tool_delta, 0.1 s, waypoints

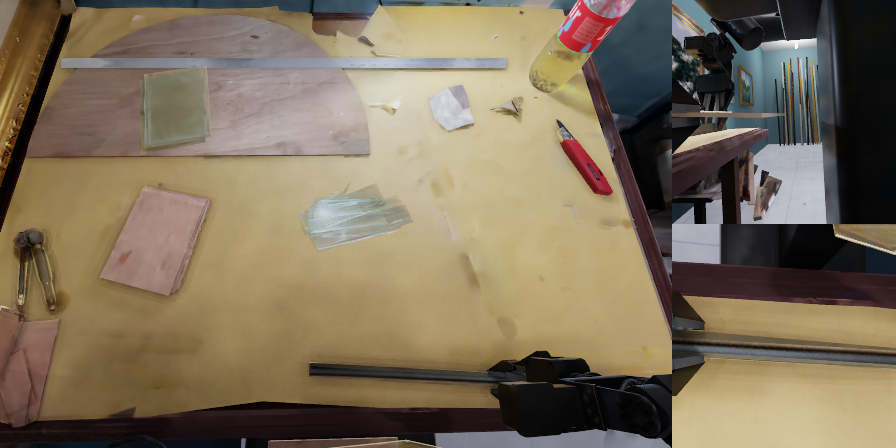R 263 538 -62, -26 96 0, -2 -1 100, 19. L -76 521 -193, 100 0 1, 0 100 6, 3. Camera 572, 2 94 33, 100 -2 0

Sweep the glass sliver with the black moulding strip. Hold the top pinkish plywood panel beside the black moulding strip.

R499503498499500500487 L442470505500498503497
